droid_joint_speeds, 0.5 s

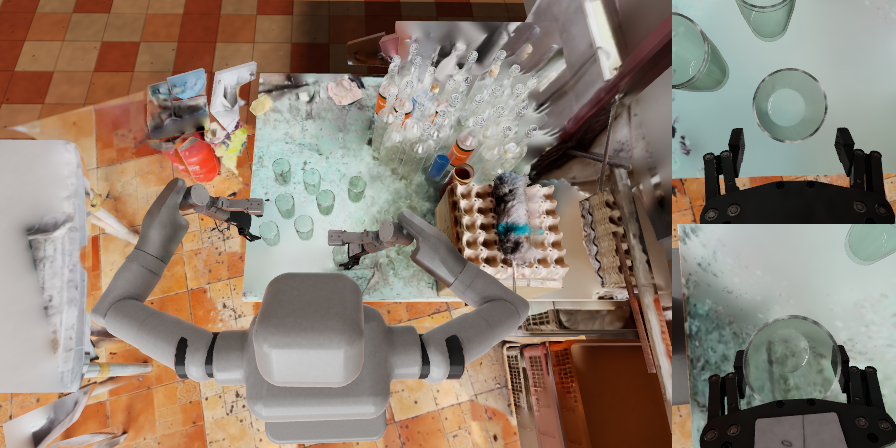R joints 34 51 -58 -113 12 40 52, 314 -64 121, 1 53 -84, 100 0 1, 63. L joints -39 57 49 -90 -11 16 -74, 399 214 141, 0 -55 -84, -100 -1 0, 70. Camera -19 -21 1282, 35 -1 -94, 0 -100 2

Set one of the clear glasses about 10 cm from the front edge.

[-0.08, 0.03, 0.00, -0.08, 0.00, 0.02, -0.06, 0.23, 0.00, 0.00, 0.00, 0.00, 0.00, 0.00, 0.00, 0.00]
